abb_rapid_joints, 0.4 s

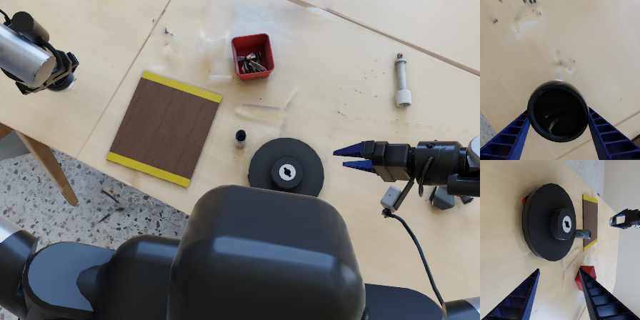R joints -47 -86 71 -94 22 -52 -105, 317 -199 102, -2 82 -57, 16 57 81, 58. L joints -63 87 -74 -84 80 57 26, 428 492 71, 26 23 -94, 66 -75 0, 72. Camera 92 -1 983, 21 3 -98, 14 -99 0
T_ROB_R: MoveAbsJ [-47.5,-86.2,70.7,-93.7,22.2,-52.4,-104.5], vmax, fine, tool0;
T_ROB_R: g_MoveTo 57.6;
T_ROB_L: MoveAbsJ [-62.7,86.7,-73.6,-84.2,79.8,57.0,25.6], vmax, fine, tool0;
T_ROB_L: g_MoveTo 72.0;

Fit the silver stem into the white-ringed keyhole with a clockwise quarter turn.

T_ROB_R: MoveAbsJ [-44.1,-84.5,70.4,-87.7,12.6,-53.2,-98.5], vmax, fine, tool0;
T_ROB_R: g_MoveTo 55.9;
T_ROB_L: MoveAbsJ [-60.7,93.4,-75.0,-102.0,73.0,57.8,7.6], vmax, fine, tool0;
T_ROB_L: g_MoveTo 30.9;
